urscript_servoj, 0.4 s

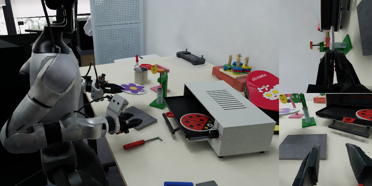R joints 34 -4 19 -42 -6 11 16, 220 -66 69, 89 41 -20, 41 -91 -4, 41. L joints 30 39 -31 -49 78 23 -2, 219 102 104, 94 -32 -14, -15 1 -99, 4. Camera -17 -776 510, 30 85 -42, 94 -33 0
servoj([0.5972, -0.0665, 0.3254, -0.7253, -0.1061, 0.1943, 0.2873]) # right
rq_move(129) # right
servoj([0.5304, 0.6808, -0.5387, -0.8560, 1.3593, 0.4029, -0.0436]) # left
rq_move(243) # left

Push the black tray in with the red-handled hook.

servoj([0.8349, -0.0930, 0.3096, -0.8902, -0.1311, 0.2645, 0.2462]) # right
rq_move(130) # right
servoj([0.2060, 0.6640, -0.5446, -0.8483, 1.1846, 0.3393, -0.3701]) # left
rq_move(255) # left
